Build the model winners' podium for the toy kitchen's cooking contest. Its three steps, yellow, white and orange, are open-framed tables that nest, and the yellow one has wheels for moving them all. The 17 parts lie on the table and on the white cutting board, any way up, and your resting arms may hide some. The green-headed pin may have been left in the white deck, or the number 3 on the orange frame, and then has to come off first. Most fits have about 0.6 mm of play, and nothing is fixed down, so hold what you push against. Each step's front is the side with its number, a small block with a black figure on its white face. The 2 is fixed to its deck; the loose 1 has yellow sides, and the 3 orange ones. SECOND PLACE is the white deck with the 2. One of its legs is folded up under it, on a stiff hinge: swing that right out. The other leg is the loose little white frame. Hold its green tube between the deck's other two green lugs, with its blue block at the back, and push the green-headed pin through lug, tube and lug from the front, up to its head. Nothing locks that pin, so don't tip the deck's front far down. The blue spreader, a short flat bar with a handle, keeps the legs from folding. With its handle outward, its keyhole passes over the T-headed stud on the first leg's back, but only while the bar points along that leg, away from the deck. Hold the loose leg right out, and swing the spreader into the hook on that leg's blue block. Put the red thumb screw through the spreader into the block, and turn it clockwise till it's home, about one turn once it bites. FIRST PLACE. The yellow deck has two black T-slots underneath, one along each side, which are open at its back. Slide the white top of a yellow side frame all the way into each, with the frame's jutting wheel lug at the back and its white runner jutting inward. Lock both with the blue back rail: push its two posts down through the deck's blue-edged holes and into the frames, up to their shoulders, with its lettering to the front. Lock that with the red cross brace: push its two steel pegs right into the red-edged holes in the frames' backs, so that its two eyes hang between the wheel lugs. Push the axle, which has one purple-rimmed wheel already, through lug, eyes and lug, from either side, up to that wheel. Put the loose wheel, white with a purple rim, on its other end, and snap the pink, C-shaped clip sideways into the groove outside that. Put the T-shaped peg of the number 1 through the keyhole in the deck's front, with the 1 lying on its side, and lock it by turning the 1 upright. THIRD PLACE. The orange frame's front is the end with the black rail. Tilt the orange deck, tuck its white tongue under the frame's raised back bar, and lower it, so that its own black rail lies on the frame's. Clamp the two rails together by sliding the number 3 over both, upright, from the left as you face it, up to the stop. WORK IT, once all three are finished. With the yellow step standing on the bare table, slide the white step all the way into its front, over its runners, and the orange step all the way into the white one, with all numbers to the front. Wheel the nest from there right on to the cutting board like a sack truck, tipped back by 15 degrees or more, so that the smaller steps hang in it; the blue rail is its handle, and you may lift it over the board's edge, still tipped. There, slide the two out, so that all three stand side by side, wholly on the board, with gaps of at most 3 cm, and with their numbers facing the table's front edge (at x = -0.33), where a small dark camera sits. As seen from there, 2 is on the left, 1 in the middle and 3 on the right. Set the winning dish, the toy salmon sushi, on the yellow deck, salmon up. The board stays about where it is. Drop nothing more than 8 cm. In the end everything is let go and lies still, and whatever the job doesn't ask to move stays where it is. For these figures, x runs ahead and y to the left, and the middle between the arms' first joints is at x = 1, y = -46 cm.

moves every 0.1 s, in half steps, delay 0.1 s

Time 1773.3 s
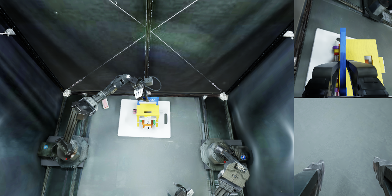C565 R538795250446556563576499565050 L508771378561571466500543590010

hold
L500496497
R504502501 L498496493503502500491
R507502503 L501494486506502499491
R506502502 L501492480511504499491
R504498498 L500494477516504500491
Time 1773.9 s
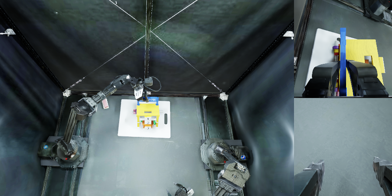C565 R539795251446555564576499565050 L508771377561572468499541591010

R494498498500502500500 L499494473520504501491
R484496497499504502500 L501494470523502500491
R469496513499510502505 L500496472524502499491
R454496532500514503505 L500496472524502499491
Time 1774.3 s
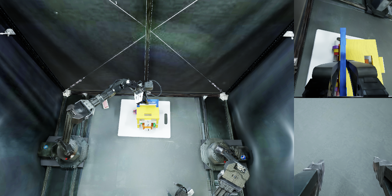C565 R538795251447555564577499564051 L508771373561576476500530595010

R429496566503524503500 L499498473524502499491
R413496589505532504500 L500496474523502498491
R405496611506538505500 L499498476520500498491
R407498621507540503500 L501500480517500498491
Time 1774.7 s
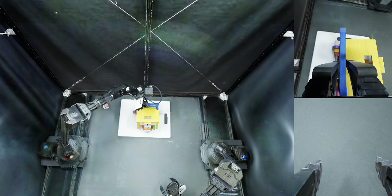C565 R528795263456553572585499553054 L508771368561578487501516599010

R415496627507538503500 L500498484517500498491
R421494632506538505500 L500498487514500499491
R433494636506536505500 L500500490513498497491
R439494641507536503500 L500498490513498497491
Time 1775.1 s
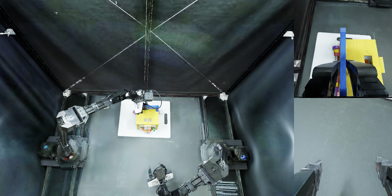C565 R514795285473548583595499532054 L508771364561579494501507600010

R451494643507536503500 L501498493510498498491
R460494648507536503500 L501498496507500498491
R470496635506530502500
R479500622506526502500
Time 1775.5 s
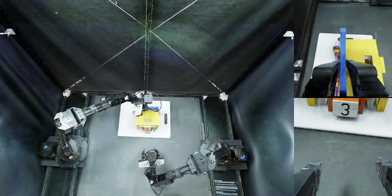C565 R508795310491544589599499511054 L508771363562579499500501600010

R484502590503518503500
R487502567502510504500
R494506542502504501500
R500508526501502498500
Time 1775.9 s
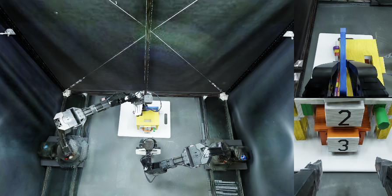C565 R506797325500542591600499501054 L508771363562578499500501600010

R502504517
R501500511
R498492506499500502500 L502500504
R493488502 L502500507
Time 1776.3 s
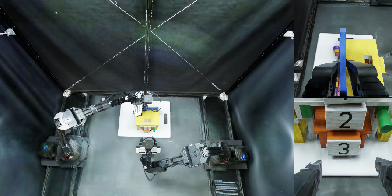C565 R506798327501542591600498500054 L508771363562578499500501600010

R493490502 L503504505
R496490502 L503502505
R494488501 L503502505
R494488501 L502500507
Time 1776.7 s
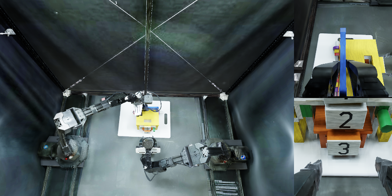C565 R506798327500542591600497501054 L508771363562578499501501600010

R493488502 L503502505
R495490503 L503504505
R496490502 L502502507
R493488502 L502502507
R496490502 L502500507
R496490502 L503500505
R493490502 L503502505
R493488502 L502500507
R496488502 L503500505
R493488502 L503502505
R493488502 L503500505
R493490502 L503504505
R494490501 L504502508
R493488502 L503500505
R493488502 L503502505
R492490509498502506500 L502502507
R490488515499502507500 L502502507
R497504529499502504500 L503502505
R501516534500502500500 L503504505
R502520535 L503500505
R504520534 L502502507
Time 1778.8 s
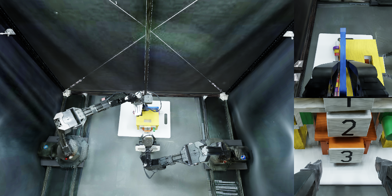C565 R506798330500542591600499500054 L508771363562578499501501600010

R501516527 L503500505
R503516525 L503504505
R505512519 L503502505
R503510515 L503502505
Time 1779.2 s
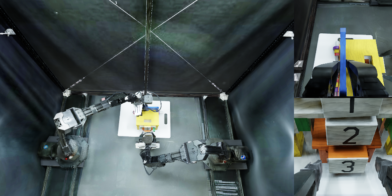C565 R506801335501542591600498500054 L508771363562578499501501600010

R502506510 L503500505
R503504505 L503504505
R499500502 L503502505
R497498497499500502500 L503502505
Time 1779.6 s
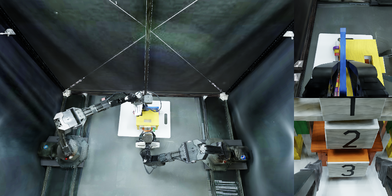C565 R506801336501542591600498500054 L508771363562578499501501600010

R496498499 L502504504
L503502505
R497498497 L501502506
L501502506
L501500506
L501500506
R496498499 L501502506
R497496500 L501500506
L502500507
L501500506
L501502506
L501502506
L501502506
L501502506
L501500506
L501502506
R499498502499500502460 L501502506
R500500500499500502460 L501502506
R500498500500502500460 L501500506
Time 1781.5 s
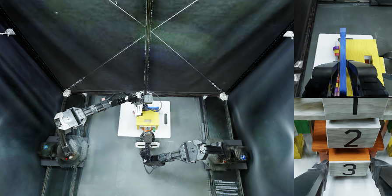C565 R505802336501542591600498500041 L508771363562578499501501600010

R500498500502500501462 L501500506
R502498501502500501462 L501502506
R502498501500500500462 L501502506
L501504506
L501502506
L502502504
L500502503
L501502506
L499502504
L499500504
L499500504
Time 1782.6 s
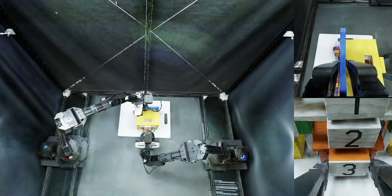C565 R505801335501543590600499500040 L509771363562578499501501600010

L499502504
L499500504
L499500504
L499500504
L499502504
R499502494
R499502489 L499504504
R495500478
R492498468500500503490
R490496456
R490498446 L499502504
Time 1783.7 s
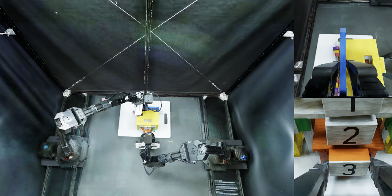C565 R506801333501542591600499499040 L509771363562578499501501600010

R492500440
R493502435
R496504435
R496506435
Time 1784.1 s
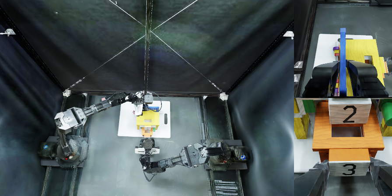C565 R505799325501542591600500499040 L509771363562578499501501600010

R508504439
R520500444 L497500503
R538500453
R553498460
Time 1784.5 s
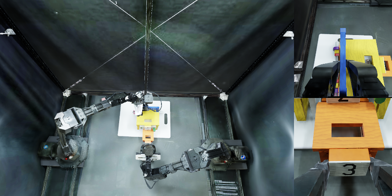C565 R507799316501542591600500499040 L509771363562578499501501600010

R567498472
R576500479498498499490
R583500490
R585500497
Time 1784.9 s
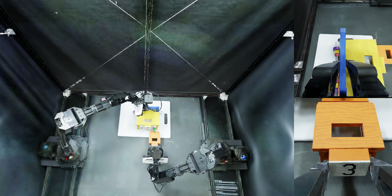C565 R517798312501542591600500499040 L509771363562578499501501600010

R577502506
R571502517
R557504538
R542504552
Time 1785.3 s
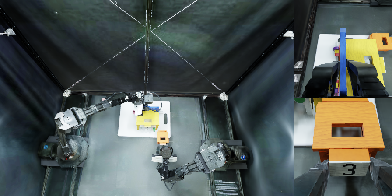C565 R531797314500543590600500499040 L509771363562578499501501600010

R527508565
R515510571
R506512569
R500512564
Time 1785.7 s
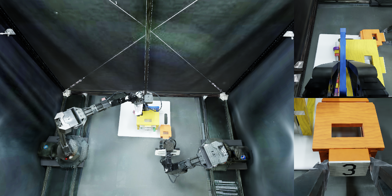C565 R536797325499543590600501500040 L509771363562578499501501600010

R500516557502502494490
R502520551502500494490
R504522542502500494490
R504524534
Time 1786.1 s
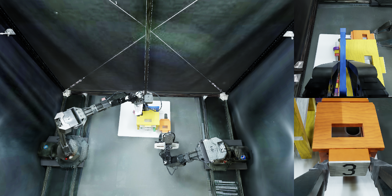C565 R535798333500543590600501500040 L509771363562578499501501600010

R497522523500502497490
R489520517
R490518510
R492516507
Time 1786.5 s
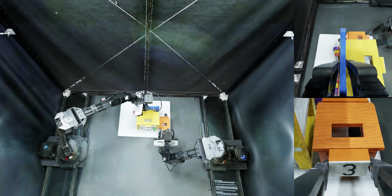C565 R534799338500543590600501499040 L509771363562578499501501600010

R497516503
R499514502
R503512500
R507512498
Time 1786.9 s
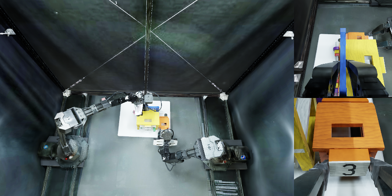C565 R534800339500543590600501499040 L509771363562578499501501600010

R507510498
R507510498
R507510498
R507508498
R505508497
R504508498
R504508498
R504506498
R504506498
R504506498
R504506498
R506506499
R504506498
R504504498
R504504498
R504504498
R504506498
R504506498
R503504500
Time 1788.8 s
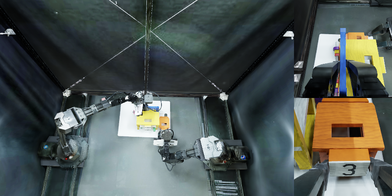C565 R534801339501543590600500499040 L509771363562578499501501600010

R503504500
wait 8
R504502498501498498514
R503500497501498498511
R496496499500500500509
R490494502499502504500
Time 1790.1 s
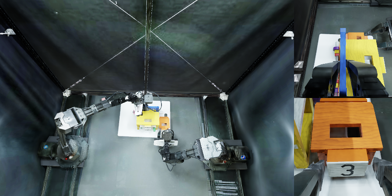C565 R535801339501543590600499499049 L509771364562578499501501600010

R492496504
R489494504
R487490497
R485486490499498504500
R487482484
R487478474
R483470461
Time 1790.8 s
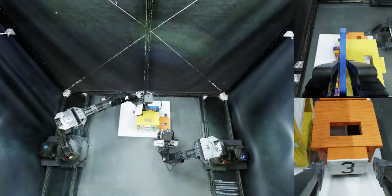C565 R535801338501543590600500499049 L509771364562578499501501600010

R478462451
R467456445496498505500
R456450444493498505500
R439450458490500502500
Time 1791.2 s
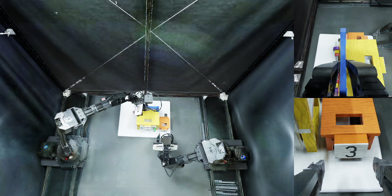C565 R533798331501544590600499499049 L509771364562578499501501600010

R427450472489502501500
R418448490489502504500
R412448501489502504500
R418458516492502504500
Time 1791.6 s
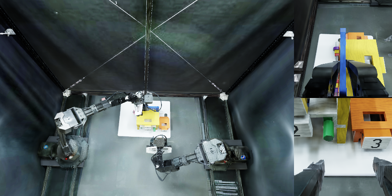C565 R522791325501549587600498500049 L509771364562578499501501600010

R420464523492502504500
R435478530495500503500
R444486537496500505500
R461494533
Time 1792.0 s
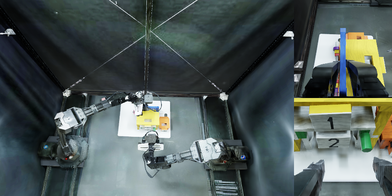C565 R510787327501553585600498500049 L509771364562578499501501600010

R471494533
R485498524
R495500519500500503500
R497496513
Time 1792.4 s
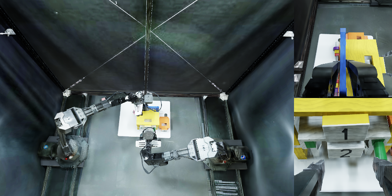C565 R506788332501554584600498500049 L509771364562578499501501600010

R498494509
R495488506
R492484504
R492484501
R492484501
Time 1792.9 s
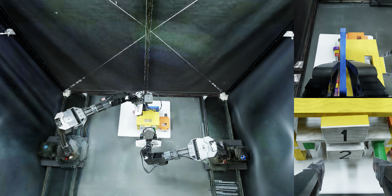C565 R507789333502554584600498500049 L509771364562578499501501600010

R489486501
R489486501
R489486501
R490486500
R490486502
R490488502
R492486501
R489486501
R490486502
R490486502
R492488501
R492488501
R490488500
R490486502
R492488507499498504500
R496488512
R496492517499496504500
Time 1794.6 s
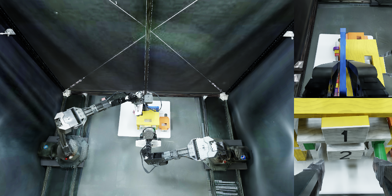C565 R507789333501554584600498500049 L509771364562578499501501600010

R496492520
R498496522
R498500522502500501500
R498500519
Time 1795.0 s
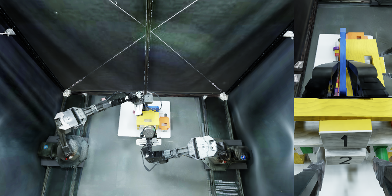C565 R507791335500554584600498501049 L509771363562578499501501600010

R496502520
R496502515
R497500513
R497496510
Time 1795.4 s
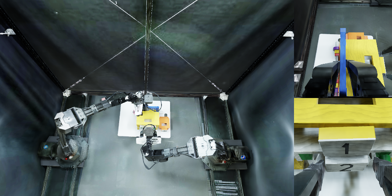C565 R507792337500554584600498501049 L509771363562578499501501600010

R498496509
R495492503
R492486501499500504500
R492486501
R492488501
R492488501
R493488502
R492488501
R493488502
R496488502
R493488502
R493488499
R493488502
R493486502
R493486502
R493486502
R492486501
R493488502
R492486501
R493488502
R493488502
R493488502
R493486502
R493486502
R494488501
R493488502
R495488503
R492488501
R493486502500500503460
R492484501499500504460
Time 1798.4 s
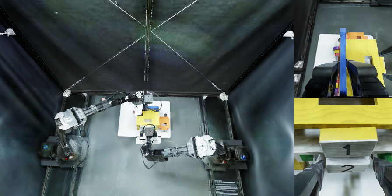C565 R506792338500554584600498502046 L509771364562578499501501600010

R494486501499500504460
R495484503499500504460
R494486501499500504460
R496486502
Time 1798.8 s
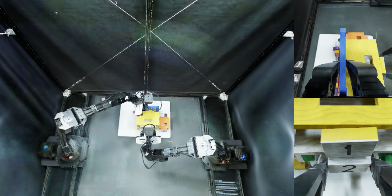C565 R506792338500555584600498501042 L509771364562578499500501600010

R495486503
R493484502
R494486501
R494486501
R494486501
R495486503
R495486503
R494486501
R495486503
R495486503
R494486501
R496484502
R494486501
R495486503
R495486503
R494486501
R494486501
R495486503
R495486503
R494486501
R494486501
R494486501
R493484502
R495486503
R494486501
R496490502
R496490502
R496490499
R496492502
R496492502
R496490502
R496490502
R499492502
R496492502
R496490502
R496490502
R497488497
R495486493
R494492488
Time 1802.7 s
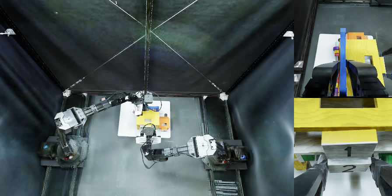C565 R506791338500555583600499501042 L509771364562578499501501600010

R494498482
R494500472
R493502464
R492502455
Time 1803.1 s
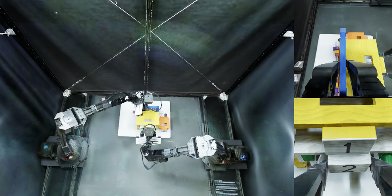C565 R506791337500555583600500500042 L509771364562578499501501600010

R495502452
R498504452
R496502451
R495504452
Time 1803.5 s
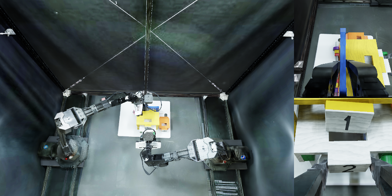C565 R506790329499555583600500501042 L509771364562578499501501600010

R495506452
R496506461
R497504469
R498504477
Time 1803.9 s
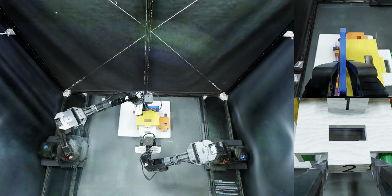C565 R505790323499555583600500501042 L509771364562578499501501600010

R498504483
R497504487
R498504490
R498504493
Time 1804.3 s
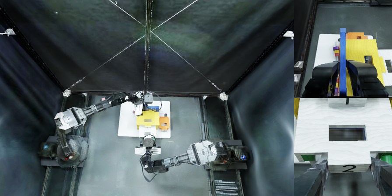C565 R506790321499555583600500501042 L509771364562578499501501600010

R500504497
R500504497
R501504496
R501504496
R501504496
R501504498
R501502496
R501504496
hold
R501502496
R501504498
R503504497
R503504497
R501504498
R501502496
R501506496501498496490 L502498501
R501510496 L502500504
R497510500503500497490 L498506499
R496510505503502500490 L494512498499500502491
R496508505503502500514 L495510496499500502517
R496508505 L496510499499500502517
R497506503 L497510497499500502514
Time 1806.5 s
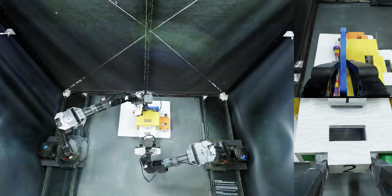C565 R505791321500555583600500500042 L508771363562578499501501600012

R499508504501500498492 L501504496
R500508503501500498491 L505496491
R500508503501500498494 L503488493
R498502496 L497482495
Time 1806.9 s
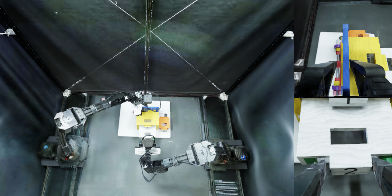C565 R505791322500555583600500500046 L507772364561579499500500600026

R496496492502498501500 L493474499
R497492487 L483458499
R498490483500498500500 L476442498
R499480479 L461432497500494497500
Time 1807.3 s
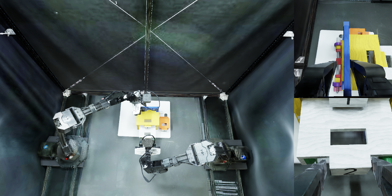C565 R505790321500555584600500500046 L505770365560580499500501600026

R497468475 L454430496497490500500
R500456472497496497488 L444424509491474505500
R500450474494496495488 L437422521487462510500
R509452486484490485493 L422448532483446517532
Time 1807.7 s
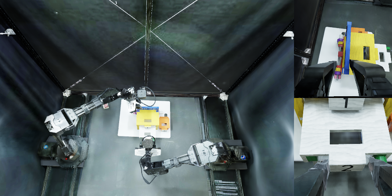C565 R505787319500555583600499500040 L497762366559581501493504600026

R515458497476486473500 L413474535481434523532
R528470507463476460500 L404510538482428522520
R539480516455470453500 L403532540485426521500
R536482513450462457500 L399550536488424518500
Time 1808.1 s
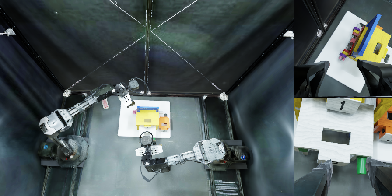C565 R509779318503568573597479515034 L479760373543590513448513585058

R533480506448456463500 L394560532491422518500
R527478499449448471500 L390560524495422516500
R521474494448444478500 L387560522495422516500
R512486492452438487500 L390556519499424514500
